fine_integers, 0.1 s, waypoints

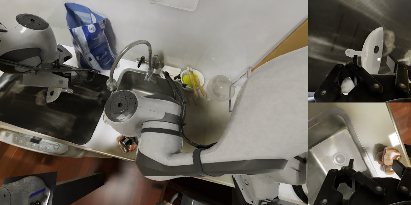R 182 11 283, 1 -8 -100, -67 74 -6, 89. L 454 390 272, -3 34 -94, -1 94 34, 70. Camera 73 2 885, 38 -10 -92, -12 -99 6
18153,1135,28345,11103,-29129,1147,8880,45414,38993,27203,260,-30636,-5362,7019

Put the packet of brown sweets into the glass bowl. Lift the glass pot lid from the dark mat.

16414,5258,28038,10339,-29514,639,8880,45443,39003,27196,245,-30645,-5362,6989
